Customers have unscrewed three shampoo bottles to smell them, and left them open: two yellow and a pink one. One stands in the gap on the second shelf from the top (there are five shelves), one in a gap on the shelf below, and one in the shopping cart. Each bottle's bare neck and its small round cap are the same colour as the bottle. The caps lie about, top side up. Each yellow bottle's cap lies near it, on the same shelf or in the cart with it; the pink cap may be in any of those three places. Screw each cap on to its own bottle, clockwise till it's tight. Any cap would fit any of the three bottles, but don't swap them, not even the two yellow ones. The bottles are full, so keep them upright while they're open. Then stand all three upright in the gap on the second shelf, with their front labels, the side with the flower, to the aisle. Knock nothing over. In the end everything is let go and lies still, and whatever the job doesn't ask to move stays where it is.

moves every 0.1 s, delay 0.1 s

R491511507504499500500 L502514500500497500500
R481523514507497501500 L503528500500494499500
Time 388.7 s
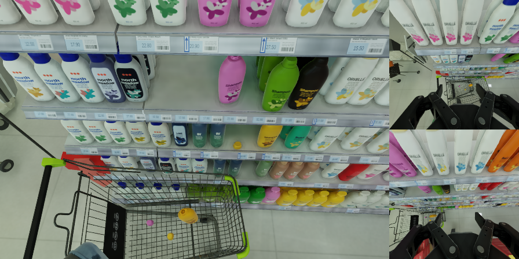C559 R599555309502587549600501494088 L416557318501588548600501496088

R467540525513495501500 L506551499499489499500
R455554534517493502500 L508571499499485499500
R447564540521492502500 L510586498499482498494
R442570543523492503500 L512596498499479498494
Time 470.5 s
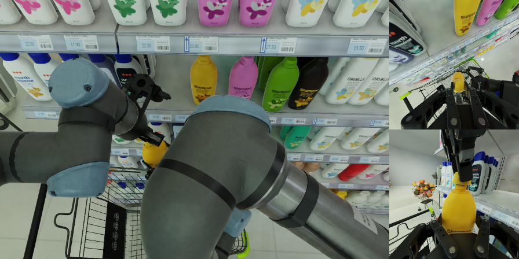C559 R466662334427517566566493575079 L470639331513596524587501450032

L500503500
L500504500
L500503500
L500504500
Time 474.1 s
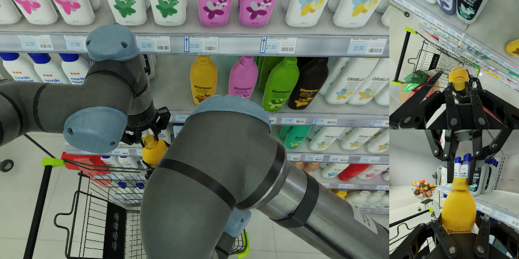C559 R466662334427517566566493575079 L470641330500600500588500547037

L500503500500516500469
L500502500500531500469
L499502499500546501469
L499501499500555501490
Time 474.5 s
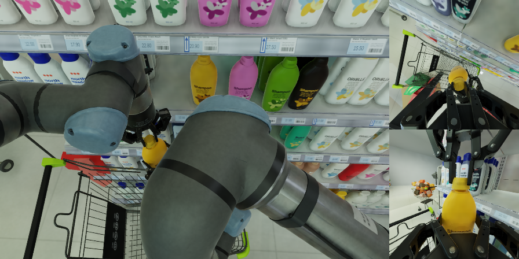C559 R466662334427518566566492575079 L470641330500600500593500538032

L500501499500560501490
L500501499499563501490
L500500499499564500490
L500500499499564500490
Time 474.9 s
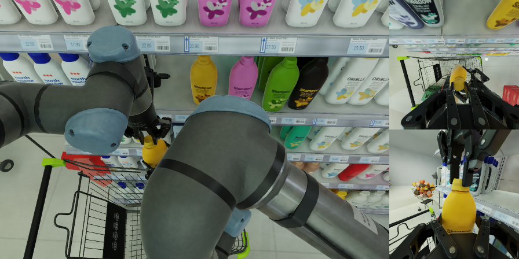C559 R466662334427517566566493575079 L469642330500600500600500490032

L500501499500564500490
L500502499500564500490
L500503500500564500490
L500500500500500500490
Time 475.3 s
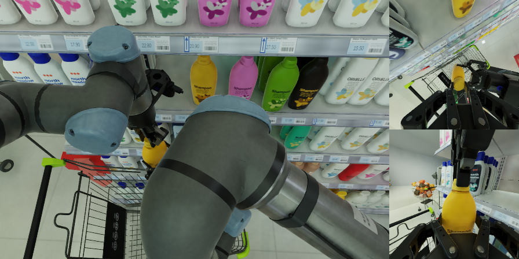C559 R466662334427517566566493575079 L469642330499600500581500441032

L500500500500500500490
L500500500500487500490
L500500500500487500490
L500499500500491500490
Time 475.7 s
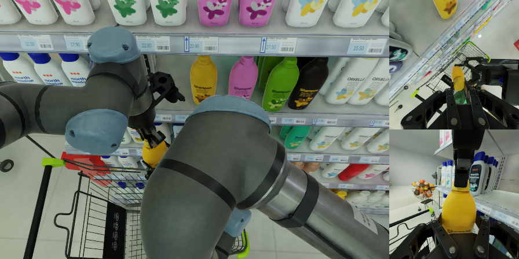C559 R466662334427517566566493575079 L469642330500600500573500431032

L500499500500496500490
hold
hold
L500500500500497500490
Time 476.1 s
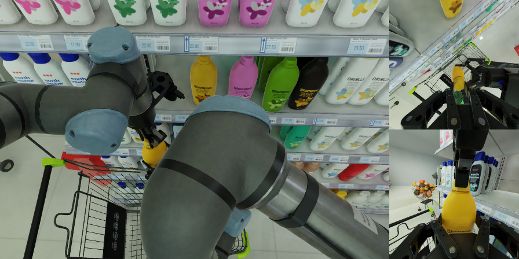C559 R466662334427517566566493575079 L469642330499600500576500435032

L500501500500495500490
L500502500500496500490
L500503500500497500490
L500504500
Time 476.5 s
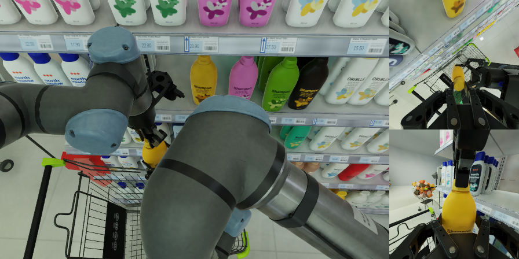C559 R466662334427517566566493575079 L469642330499600500578500438032

L500504500
L501504500500519500490
L501504499500539500490
L501503499500557500490
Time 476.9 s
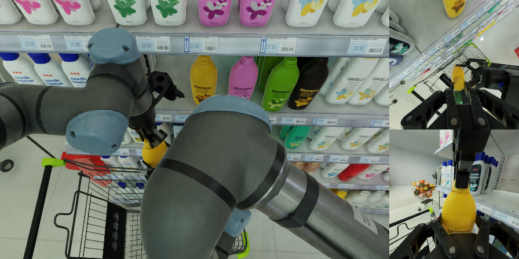C559 R466662334427517566566493575079 L469642330500600500578500438032

L501503499499570500490
L501502499499576500490
L501502498499579500490
L501502498499573500490
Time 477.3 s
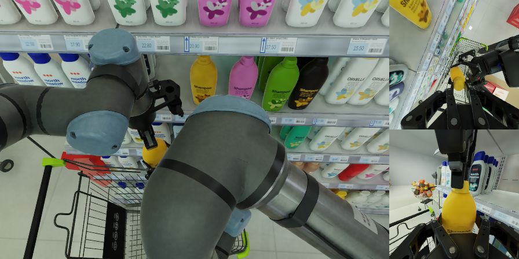C559 R466662334427518566566493575079 L469643331499600501533501406032

L501502498499565500490
L501502498499556500490
L501502498499548500490
L500502498499544500490
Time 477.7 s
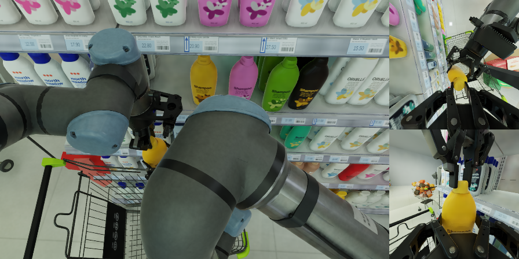C559 R466662334427517566566493575079 L469643331500600501478500402032

L500502498499541500490
L500502498499540500490
L500502498499539500490
L500500500500500500490
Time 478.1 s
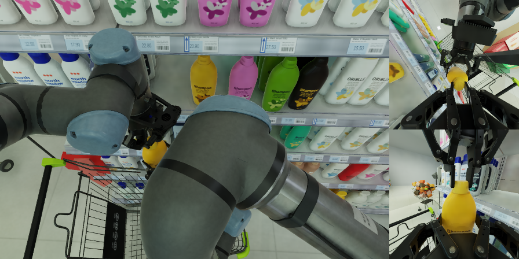C559 R466662334427517566566493575079 L470643331500600500446500416032

L500500500500500500490
L500500500500493500490
L500500500500496500490
hold
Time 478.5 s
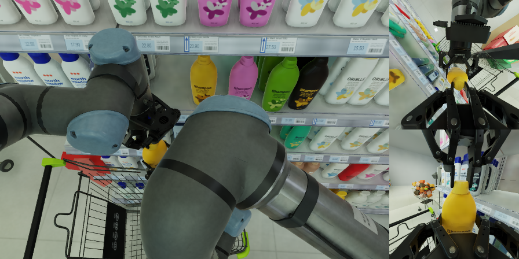C559 R466662334427517566566493575079 L470643330500600500442500419031

hold
hold
L500500500500508500490
L500499500500517500490
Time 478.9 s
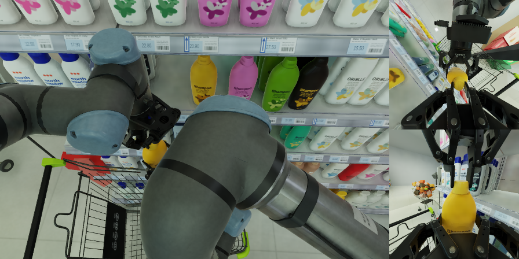C559 R466662334427517566566493575079 L470643330500600500442500418031

L500499500500516500490
L500499500500513500490
L500500500500508500490
L500500499500504500490
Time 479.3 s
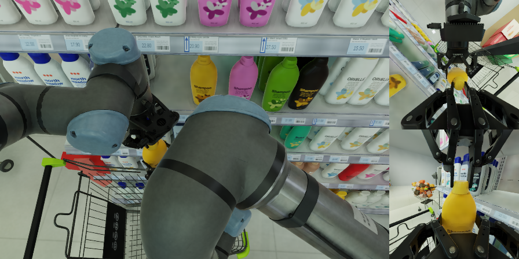C559 R466662334427517566566493575079 L470643331500600500434500425031

hold
hold
hold
L500500499500501500522
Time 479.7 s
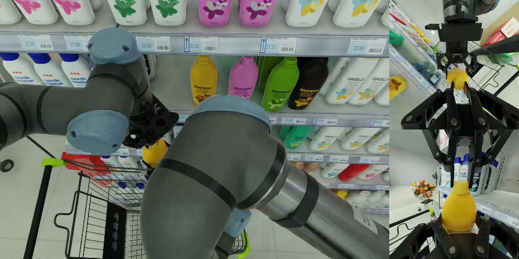C559 R466662334427517566566493575079 L470643331500600501432500427031

L500501499500501500522
L500500499500501500522
L500500499500501500522
L499485499500500500516
